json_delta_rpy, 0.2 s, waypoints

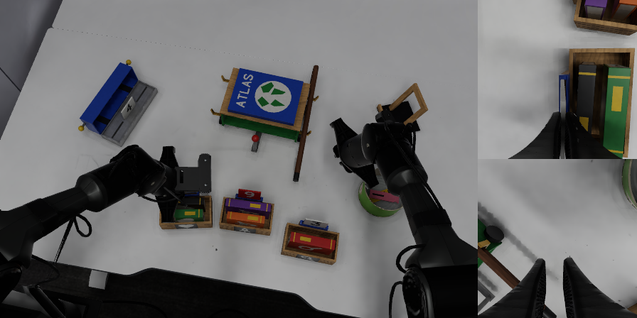R 412 -186 119, 25 13 -96, -72 -63 -27, 11. L 286 134 102, 21 -13 -97, -96 -22 -18, 2. Camera 30 -37 944, 38 7 -92, 19 -98 0

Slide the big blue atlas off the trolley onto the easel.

{"right": {"position": {"x": 33.0, "y": 10.0, "z": -1.2}, "rotation": {"roll": -9.0, "pitch": -6.2, "yaw": 10.6}, "grip": 0.10}, "left": {"position": {"x": 0.0, "y": 0.0, "z": -0.1}, "grip": 0.00}}
